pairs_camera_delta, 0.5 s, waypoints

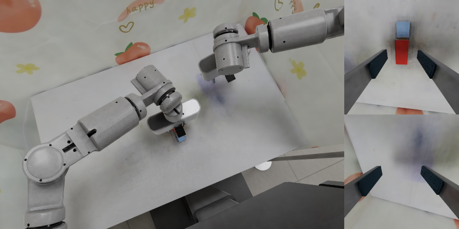R 196 -150 808, 22 14 97, -89 44 14, 79. L 15 39 795, 6 21 98, -91 41 -4, 59. Camera 833, 0 -24 -97

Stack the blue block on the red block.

R: grip=-1 | L: position x=+18 y=+32 z=-33 rotation rx=-1.1 ry=-2.6 rz=+0.9 grip=-11
